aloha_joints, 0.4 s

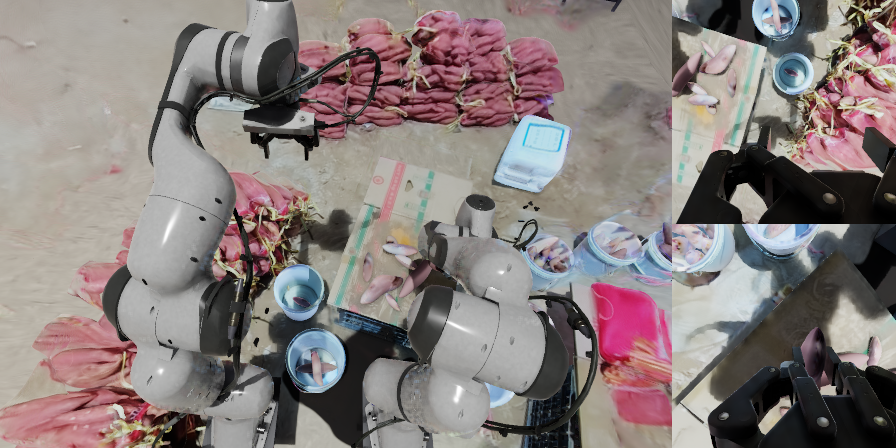R joints -17 -7 -5 -147 -11 136 -44, 383 -403 510, -11 -8 -99, -49 87 -2, 27. L joints -4 -2 -10 -78 -2 72 -15, 473 99 918, -8 0 -100, 0 100 0, 89. Camera -106 -26 1547, 54 0 -84, 4 -100 2
[-0.069, -0.036, -0.175, -1.366, -0.026, 1.248, -0.267, 1.00, -0.301, -0.118, -0.085, -2.566, -0.184, 2.366, -0.773, 0.31]

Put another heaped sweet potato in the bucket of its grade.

[-0.069, -0.036, -0.175, -1.366, -0.026, 1.248, -0.267, 1.00, -0.549, 0.121, -0.215, -2.608, -0.419, 2.567, -0.619, 0.00]
